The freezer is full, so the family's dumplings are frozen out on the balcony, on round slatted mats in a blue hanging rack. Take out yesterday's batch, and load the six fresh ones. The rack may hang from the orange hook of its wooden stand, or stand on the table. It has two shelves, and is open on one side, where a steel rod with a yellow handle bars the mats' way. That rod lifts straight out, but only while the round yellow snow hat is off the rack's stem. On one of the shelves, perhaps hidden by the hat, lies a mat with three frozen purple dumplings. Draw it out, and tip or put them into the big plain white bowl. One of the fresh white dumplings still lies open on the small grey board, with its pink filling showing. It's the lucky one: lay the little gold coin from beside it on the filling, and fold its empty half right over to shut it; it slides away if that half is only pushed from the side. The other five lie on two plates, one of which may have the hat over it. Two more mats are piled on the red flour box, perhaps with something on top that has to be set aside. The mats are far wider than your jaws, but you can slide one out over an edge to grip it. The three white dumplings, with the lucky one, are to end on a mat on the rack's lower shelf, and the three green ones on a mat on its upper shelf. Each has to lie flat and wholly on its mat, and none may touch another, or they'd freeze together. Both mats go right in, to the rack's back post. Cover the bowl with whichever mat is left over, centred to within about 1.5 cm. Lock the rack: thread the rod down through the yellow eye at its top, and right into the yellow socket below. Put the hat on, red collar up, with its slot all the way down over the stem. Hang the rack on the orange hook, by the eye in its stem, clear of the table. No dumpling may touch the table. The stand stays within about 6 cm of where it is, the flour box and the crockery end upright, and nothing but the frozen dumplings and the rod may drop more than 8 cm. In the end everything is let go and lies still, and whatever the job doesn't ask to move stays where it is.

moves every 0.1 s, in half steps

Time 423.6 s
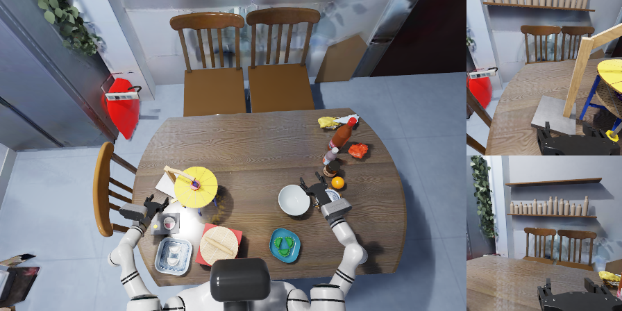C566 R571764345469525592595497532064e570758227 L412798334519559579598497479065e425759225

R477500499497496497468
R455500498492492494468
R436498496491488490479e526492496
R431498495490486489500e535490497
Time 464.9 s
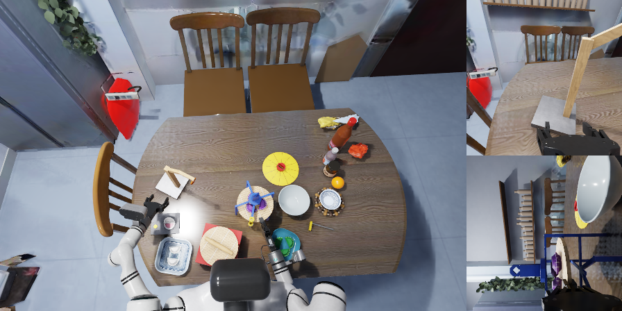C566 R523798309468500595500600500007e559753205 L412798334519559579598497479065e425759225

R521496436
R516498457e525486479
R516498457e526486483
R521496443
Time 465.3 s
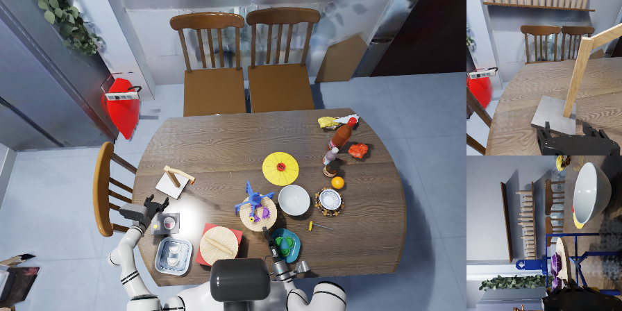C566 R526797299467500594500600500007e562750200 L412798334519559579598497479065e425759225

R522500445
R520498445
R521496436
R519500443
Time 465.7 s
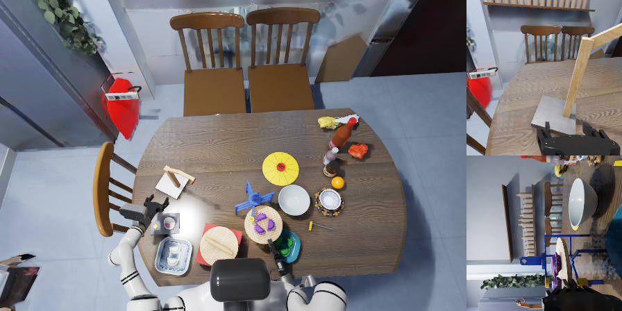C566 R531798287468500595500600500007e564747196 L412798334519559579598497479065e425759225

R518498444
R518496439
R518498444e513488489
R514474453e518470471
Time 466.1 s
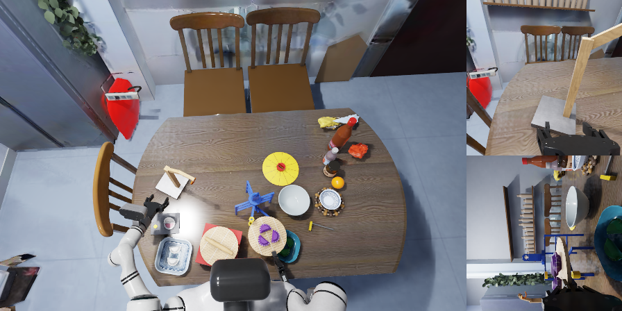C566 R534797276467500595500600500007e565745193 L412798334519559579598497479065e425759225

R517450457
R513454468
R505466484
R500480494
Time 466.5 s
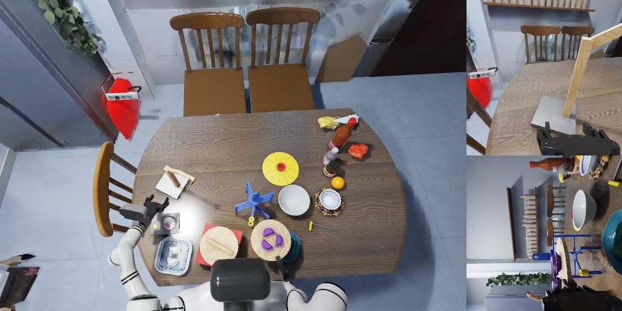C566 R536789271468500595500600500007e568737187 L412798334519559579598497479065e425759225

R499494496
hold
R497496499
hold
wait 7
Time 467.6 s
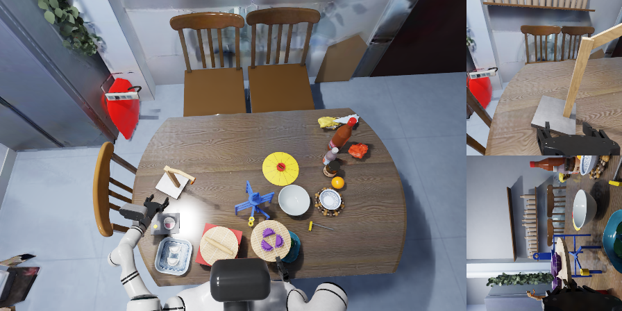C566 R536788271468500595500600500007e568736186 L412798334519559579598497479065e425759225

hold
R516506518494502502494
R531512538490504501494
R545518548489504499494
R546520552490502501494
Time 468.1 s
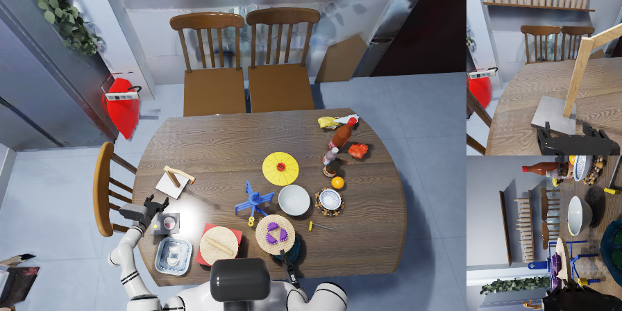C566 R542791278469506595498600493007e572736186 L412798334519559579598497479065e425759225

R540516546490502501494
R540516546490504501494
R544518551488504502494
R541516548490504501494
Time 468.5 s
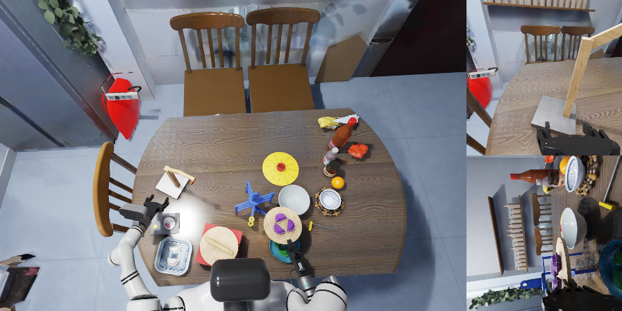C566 R550794287471512595496599486007e577736189 L412798334519559579598497479065e425759225

R541514548492502501494
R544518553490504501494
R541514548490504501494e520506517
R538510545484502503494
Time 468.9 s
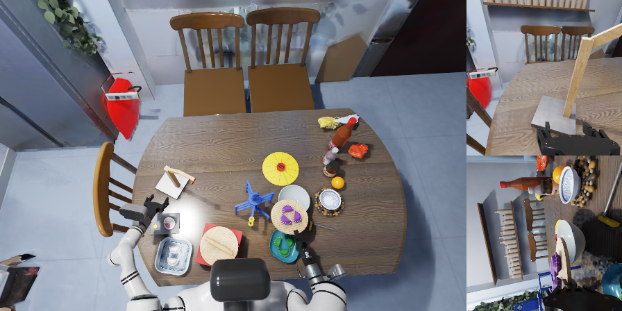C566 R559797298473520594493597477007e583736192 L412798334519559579598497479065e425759225

R541508548480502502494
R529494533478502503494
R513486513478500505494
R507484502477500505494
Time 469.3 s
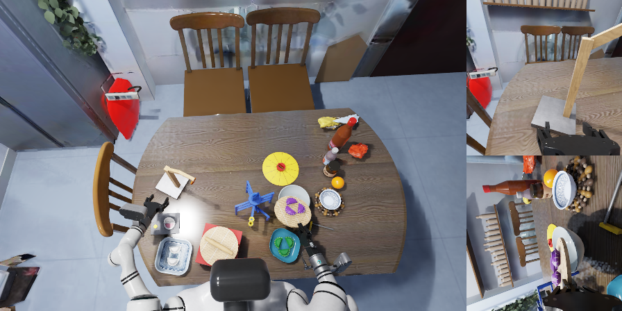C566 R563796303473533590489592463007e591730193 L412798334519559579598497479065e425759225

R509484501476500504494
R508482504476500504494
R508484506476500504494
R508484510476500504494
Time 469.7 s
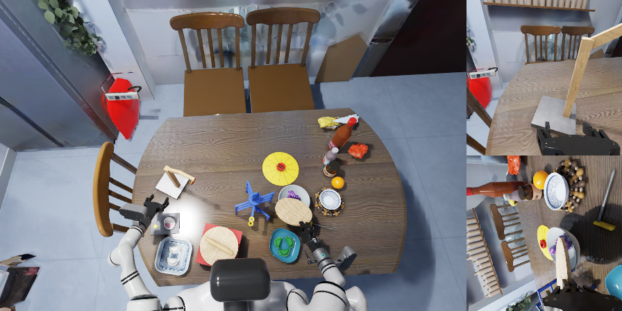C566 R563792304472546584485585449007e598721195 L412798334519559579598497479065e425759225

R508484512477500505494
R506484513477498505494
R507484515476498504494
R508482518478498503494
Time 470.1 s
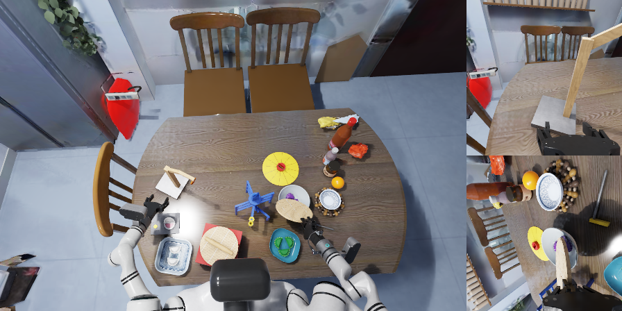C566 R564788307469560574480572433007e609711206 L412798334519559579598497479065e425759225

R509482520478498503494
R509480522478498503494
R510478524478498503494
R509484520482498502494
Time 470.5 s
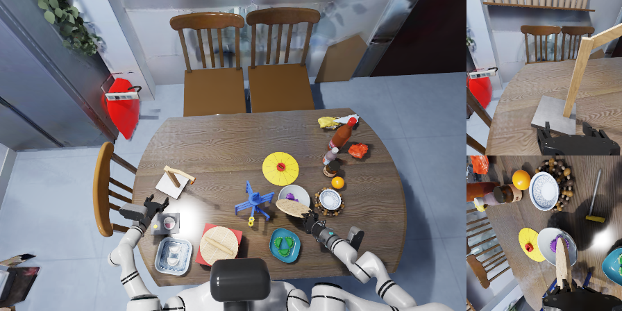C566 R565785311465569563477559422007e617697222 L412798334519559579598497479065e425759225

R511486520487498500494
R508492510494500500494
R507494508
hold
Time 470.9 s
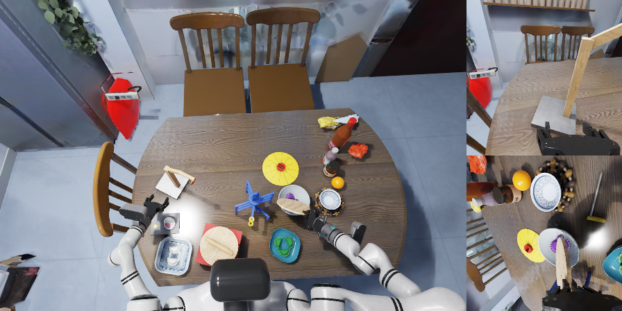C566 R566783312465572560477556420007e618691228 L412798334519559579598497479065e425759225

hold
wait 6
R501500502507498496494 L510498492499506504478
R501500502515498493494 L518498486496514508478
R497508497523500495494 L530496476494522513486e460488481
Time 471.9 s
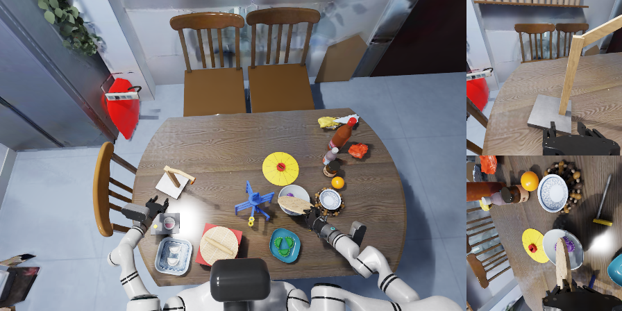C566 R567783314467568565481563425007e616697222 L416798332522561576596500472044e423758224

R497512497529500493494 L537492471493528517500e453484477
R497516497533502491494 L537494465492530520500
R499518503535502493494 L539494464492530520500
R499524504534502493494 L541494464492532520500
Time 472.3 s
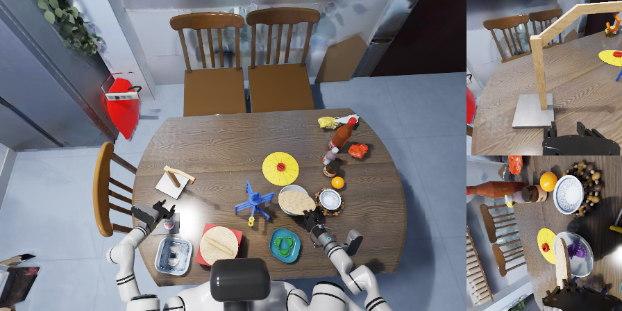C566 R567786314471553580488581442007e608716206 L425797325530569567587510451043e416755222

R499528504533500491494 L539494466492532520500e458482501
R497532505535500493494 L542492467492532520500e460482507
R496536508535500493494 L541492466492532520500
R494536508535500493494 L541492466492532520500
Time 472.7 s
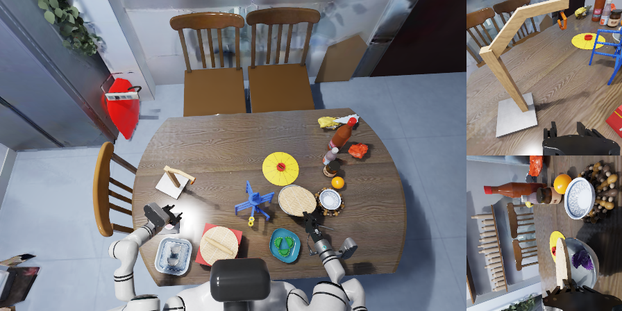C566 R569794315474534591496593464007e595732201 L434795318534577554571517432043e409752225

R492534509537500492494 L540492468494532519500
R492532509535498493494 L540492468494532519500
R491528511534498493494 L542492467492532520500
R490530509522498495494 L542492467492532521500
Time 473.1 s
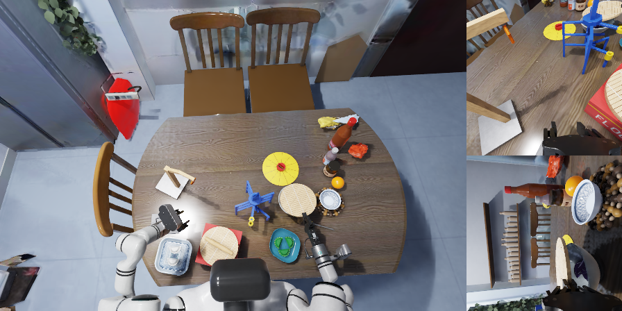C566 R570801316476515596503599485007e586745207 L442794311535583543554520418043e405750230

R485536507511498501494 L541490470494532521500
R491526505 L541490470494532519500
R491514505 L543490469494532519500
R495512504502500499514 L543490469494534519500
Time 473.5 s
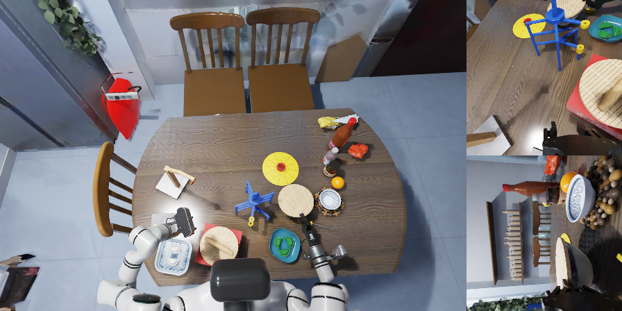C566 R569808317475511596503599489008e582751216 L453793303530591529527521406043e404747243

R496518501500500500512 L543490469494534519500
R496520501500500500509 L543490469494532519500
R496516501 L545490469494534519500
R494508502 L548490468494534519500
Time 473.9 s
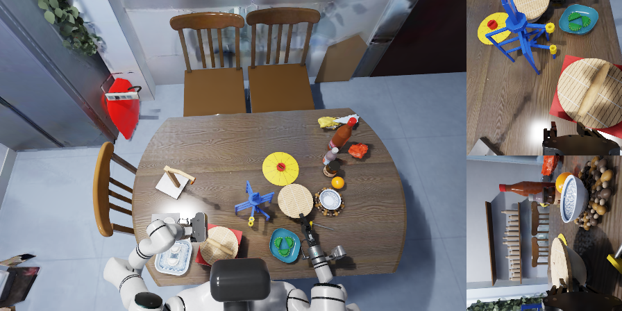C566 R569811317475511596503599489018e580753219 L461791296523596517502517402043e408743258

R494502502 L548490468493532517500e532462580
L548490468491534518500e533454582
L541488472494534519500
L539488472495532518500
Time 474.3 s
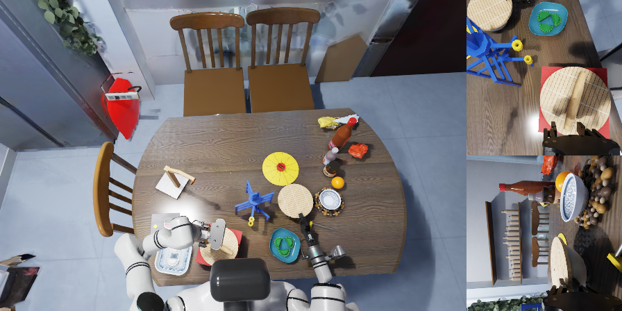C566 R568811317475511596503599490018e580754220 L470789289512599507477510403043e417736273

L538492473494526514500
L531494479495520510500e532454546
L524496484497518509500e520448542
L515494493499514509500
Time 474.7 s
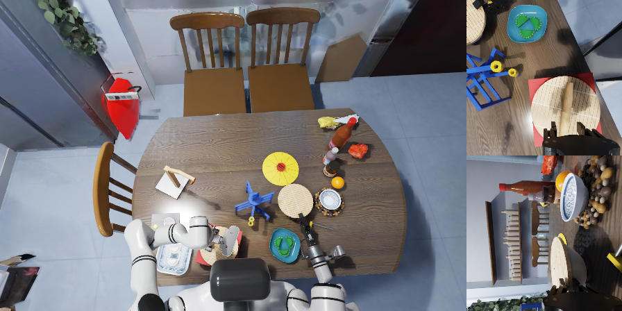C566 R568811317475511596503599490018e580754220 L476788285505600503463504407043e424729281

L514496491498510507500
L513498489497510505500
L511498490497508503500e511466520
L506498494e498462520
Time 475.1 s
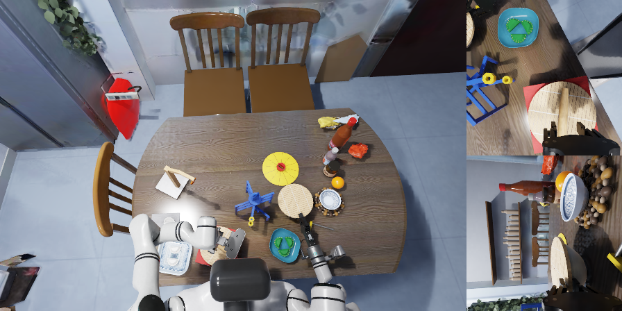C566 R568811317475511596503599490018e580754220 L478788283502600500458501409043e428726284

L504496501501504504500
L507498496499508504500
L508498493497508503500
L505500496e507484508
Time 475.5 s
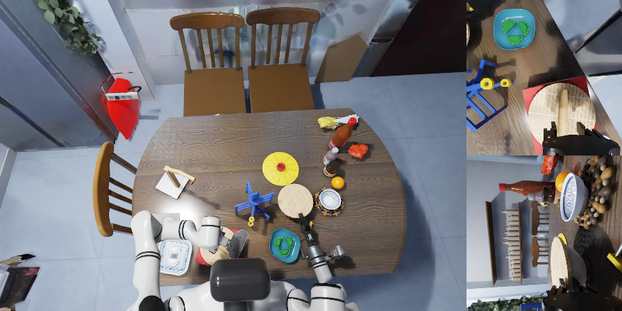C566 R568811317475511596503599490018e580754220 L479788282500600500454500411043e430722286

Le502486506
hold
hold
hold
L497520499
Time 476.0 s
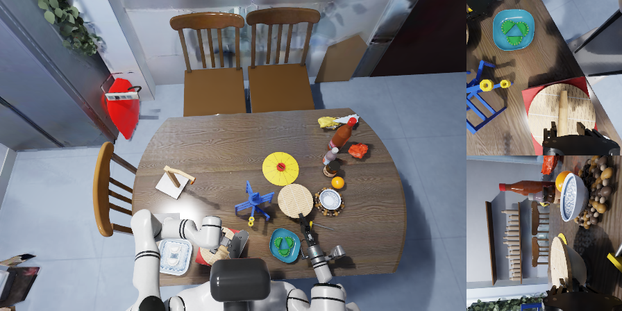C566 R568811317475511596503599490018e580754220 L480788282500600500454500411043e430721286

L497538499
L499550496500502500500
L501552496
L501530496
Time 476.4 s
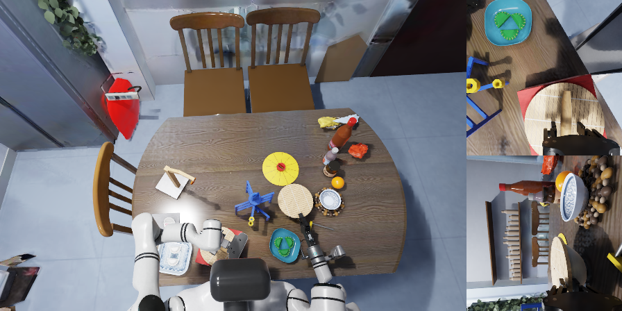C566 R568811317475511596503599490018e580754220 L479797282499600500453500412043e428726284

L501516497
L502518499
L501512497500502500467
L501504497500502500467
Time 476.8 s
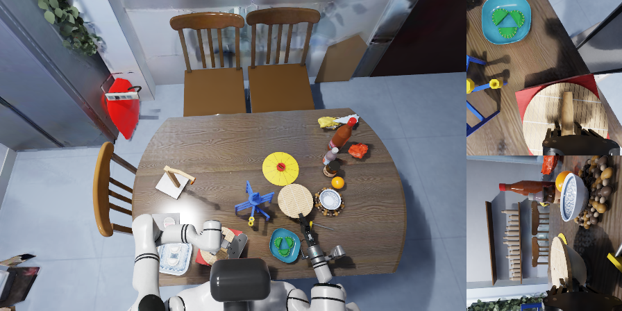C566 R568811317475511596503599490018e580754220 L479800282499600500453500412025e428727283

L501500497500502500479
L502500499499500498491
L504500499499500498491
L502500499500500500491
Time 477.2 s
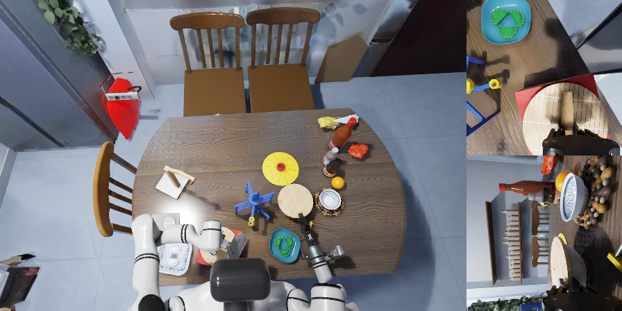C566 R568811317475511596503599490018e580754220 L479800282500600500453500412019e428727283

L502490499
L501480497
L502468499
L500462500
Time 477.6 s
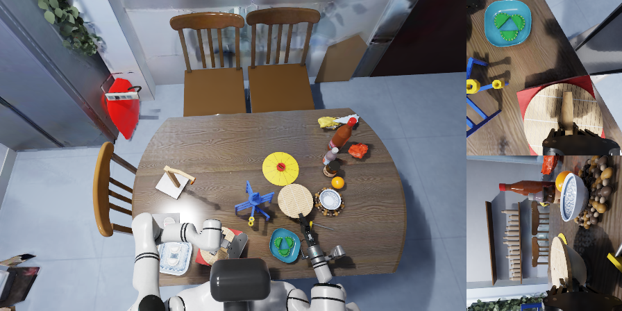C566 R568811317475511596503599490018e580754220 L479796282500600500453499412019e428725284

L500468500
L500476500
L501488502
L501496502
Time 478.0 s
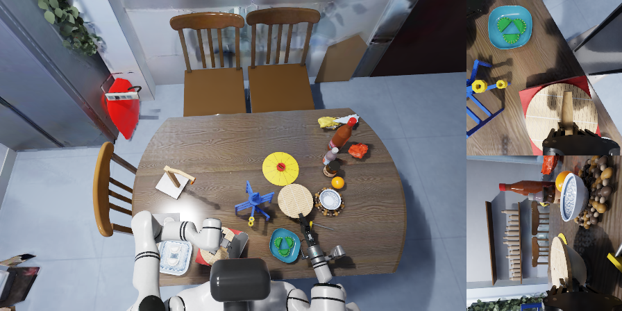C566 R568811317475511596503599490018e580754220 L479791282500600500453500412019e429723286

hold
hold
R505500484 L481500512502498499490
R510500465 L462500527502496499490
R512502465 L447500538504492499490
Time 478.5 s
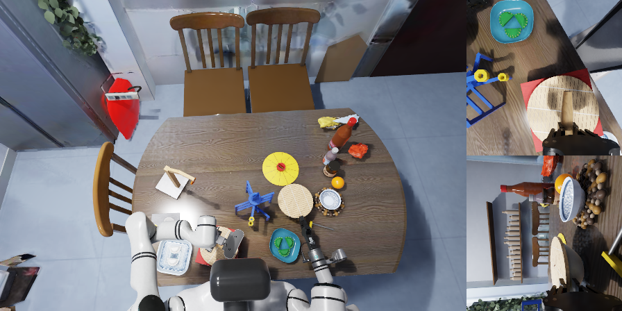C566 R569811313475510596503599490018e580753219 L476791284500600501453500412019e425722285

R509502476 L442500542504490499490
R506500481 L438500543504490499490
R503500489 L440500543504488499490
R503500495 L438502543504488499490
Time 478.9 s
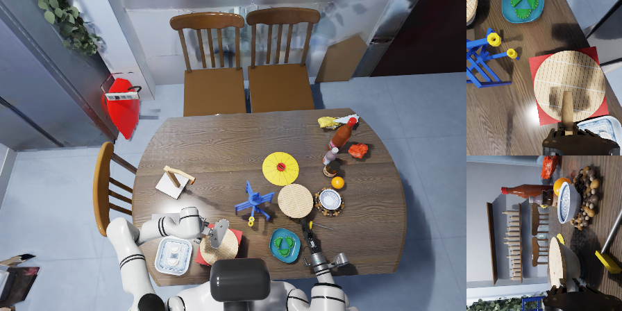C566 R570811310475511596503599490018e580753217 L464791293501600503458503409019e413721281

L438502543504490499490
L461502528502492499490
L460504526502492499490
L450506535504492499490
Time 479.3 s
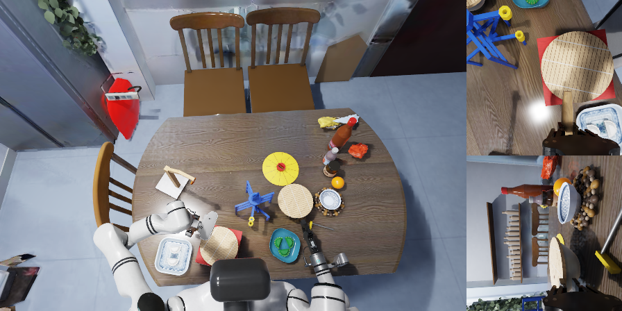C566 R570811309475511596503599490018e580753217 L453792301502600505463506407019e404719277

L438508541504488499490
L462506527502492499490
L462512525502492499490
L454518534502494499490
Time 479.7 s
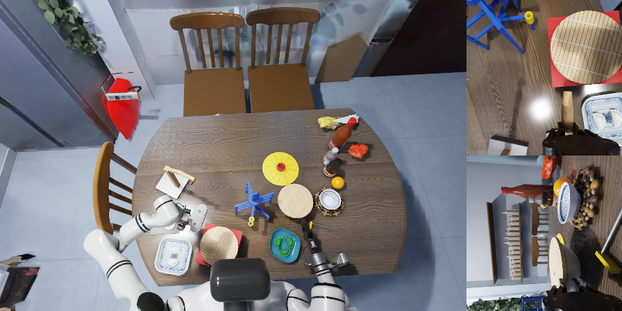C566 R570811309475511596503599490018e580753217 L444794307502600507468507406019e399718273

L440522541503490501490
L464514524502494499490
L465520522502494499490
L457530531504492499490
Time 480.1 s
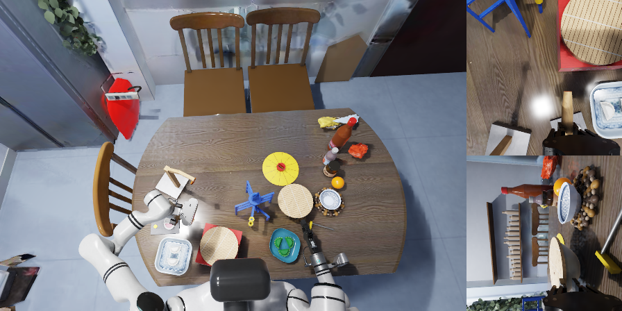C566 R570811309475511596503599490018e580753217 L437797313502600509471509405019e397719270

L447536536504490499490
L467524521502494499490
L467524521502494499490
L459534530502494499490
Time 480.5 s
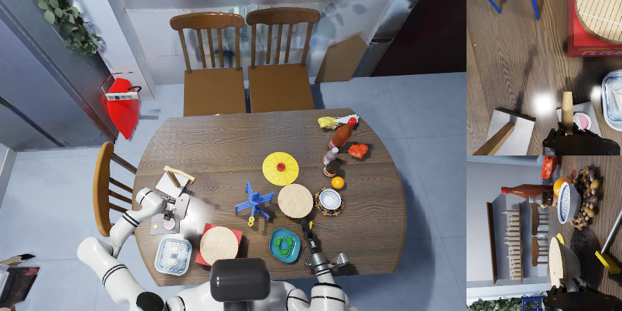C566 R570811309475511596503599490018e580753217 L426804320502599511477511403019e395720267

L451542531502490499490
L475526519
L473526519502496499490
L463536529503496497490
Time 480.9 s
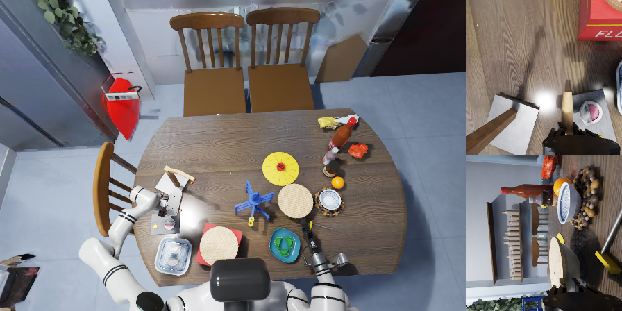C566 R570811309475511596503599490018e580753217 L418810326502599513480513403019e396722267

L454542534502492499490
L476526518502494499490
L481524521501496497490
L463536529501494497490
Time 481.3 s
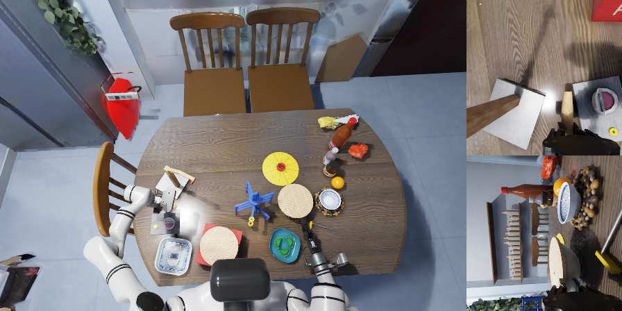C566 R570811309475511596503599490018e580753217 L410816331501599514485514402019e399724269

L460536532504492499490
L486538521
L495544510
L505536503
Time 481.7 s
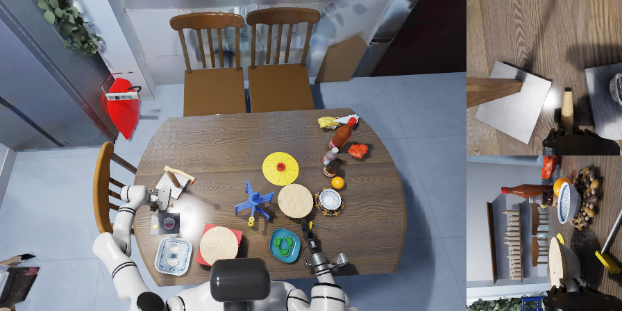C566 R570811309475511596503599490018e580753217 L405824334501599515487515402019e403726271

L509522501
L507510502499500498516
L504504501500500500516
L504500501500500500512
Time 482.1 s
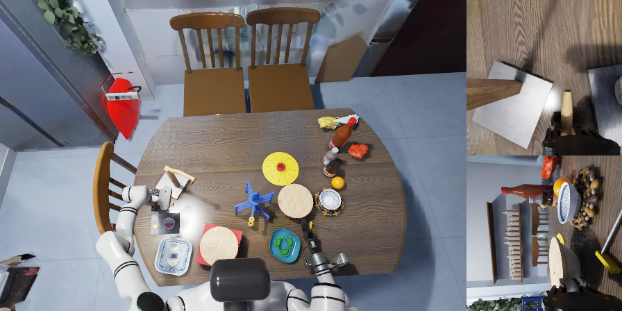C566 R570811309475511596503599490018e580753217 L405826335502599515488516402033e405727272

hold
hold
hold
hold
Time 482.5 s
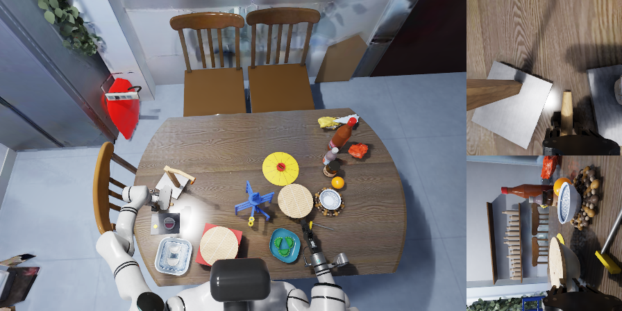C566 R570811309475511596503599490018e580753217 L405826335502599515488515402034e405727272

L502488499
L502476499
L496482501
L496484499
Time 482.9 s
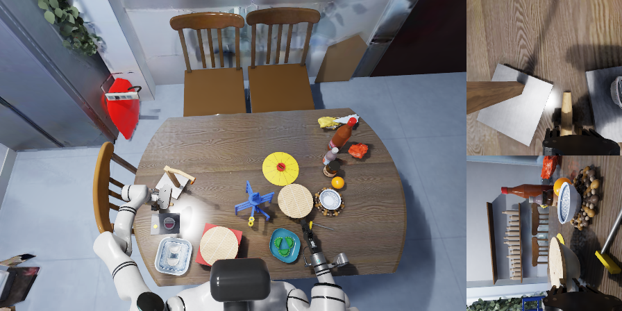C566 R570811309475511596503599490018e580753217 L406823335502599515487515402034e403726272

L497482499
L496480499
L496484499
L496486501
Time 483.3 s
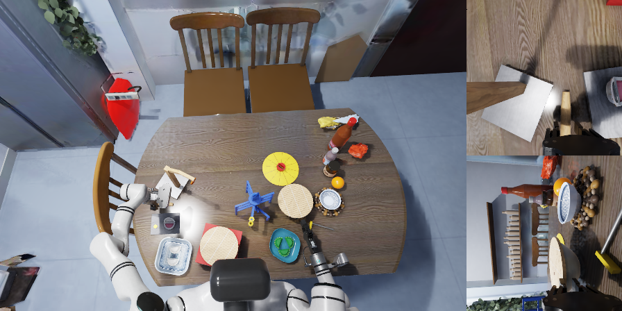C566 R570811309475511596503599490018e580753217 L406820335502599515487515402034e402725271

L498486501
L498486501
L498488501
Re508498506 L497492499
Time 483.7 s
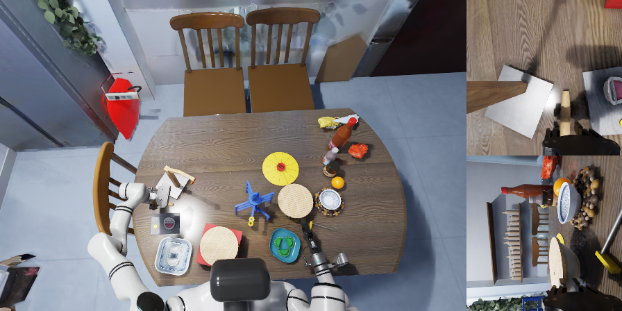C566 R570811309475511596503599489018e580753217 L406817335502599515487515402034e401724271

Re508498506
R503498503
hold
hold
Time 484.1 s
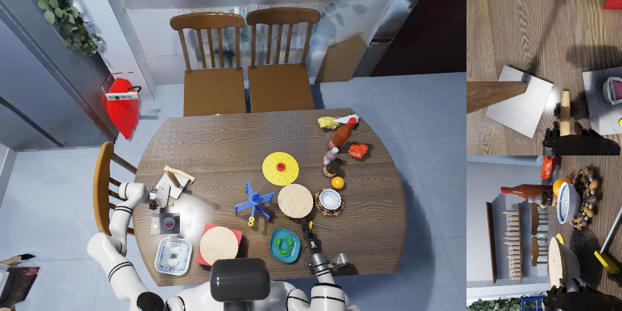C566 R570811309475511596503599489018e581752217 L406817335502599515487515402034e400723271

hold
L498500492500506500493
L498498486498514501493
L496496474499524503495
L496494468499532503500
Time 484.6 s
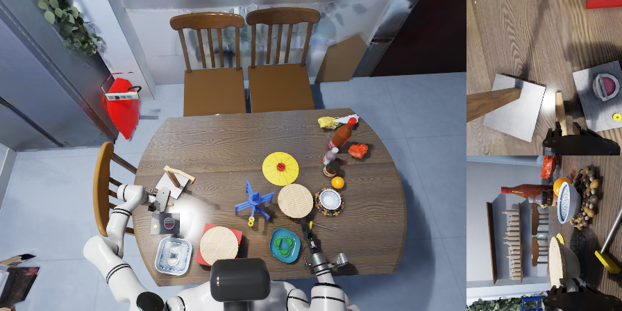C566 R570811309475511596503599490018e581752218 L406816331503599514473515405027e397723268

L491496459495534504500
L491496461496534506500
L494496462497534503500
L493496460497536503500
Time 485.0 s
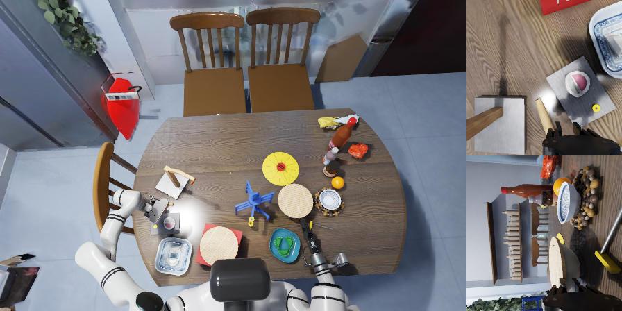C566 R570811309475511596503599490018e581752218 L405815323504599511449512415027e393722264

L491494461497534503500
L494494462497534503500
L492496463497534505500
L494496462497534503500
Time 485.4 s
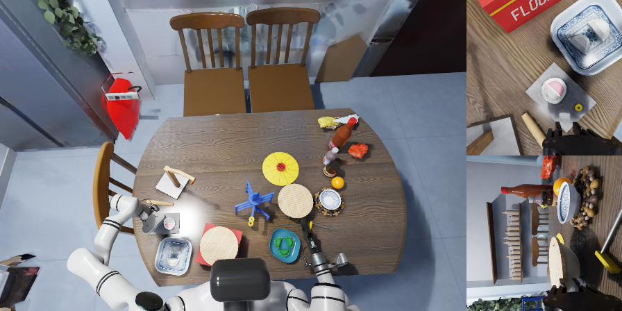C566 R570811309475511596503599490018e581752218 L405814316504600508428509432027e389720259

L495498477497520503500
L494498481497518503500
L498496480499526503500
L496498480499520503500
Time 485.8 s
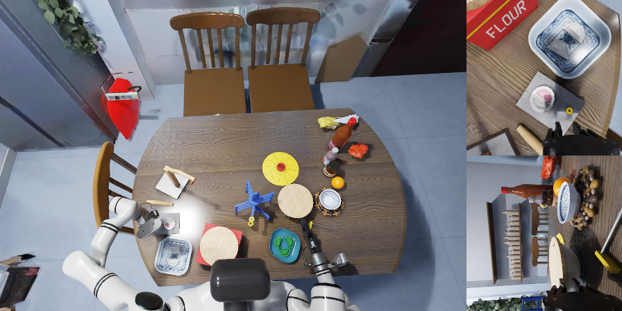C566 R570811309475511596503599490018e581752218 L404813312504600506418507443027e387719257

L496498482499520503500
L497498484496522501500
L497498484496522501500
L498498492499512503500
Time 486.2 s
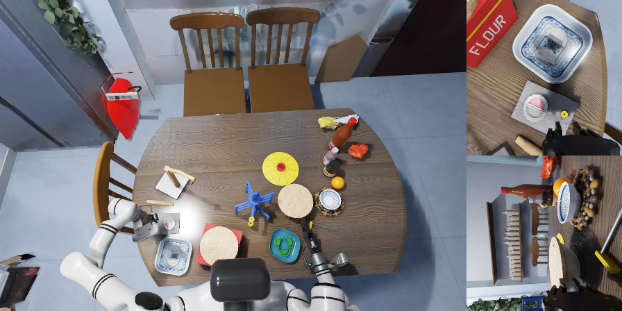C566 R570811309475511596503599490018e581752218 L404812309503600504410505457027e386718256

L499500492499518503500
L498500488497532503500
L497498490497536503500
L499498496499536503500
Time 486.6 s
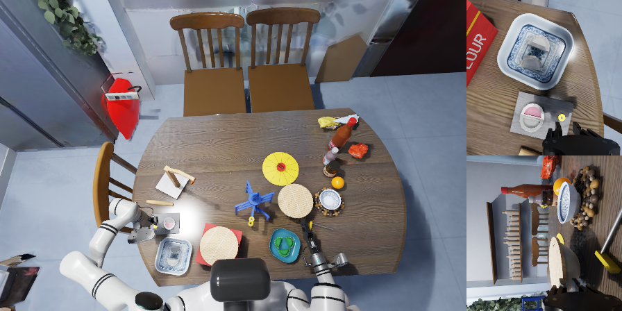C566 R570811309475511596503599490018e581752218 L403812306502600502402502479027e386717257

L499500498497534503500
L500500500497534503500
L503500501499520503500
hold
